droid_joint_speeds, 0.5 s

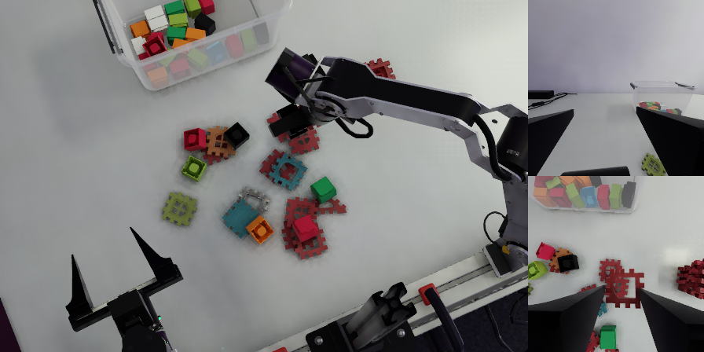R joints 37 110 78 -45 8 32, 335 -73 87, 25 2 -97, 7 -100 0, 46. L joints 4 1 1 -4 1 1, 239 304 196, 100 5 -7, 5 -100 -2, 88. Camera -57 186 1381, 24 -11 -96, -41 -91 0

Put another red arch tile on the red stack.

[-0.25, -0.18, -0.20, 0.06, 0.00, -0.01, 0.62, 0.00, 0.00, 0.00, 0.00, 0.00, 0.00, 0.00]
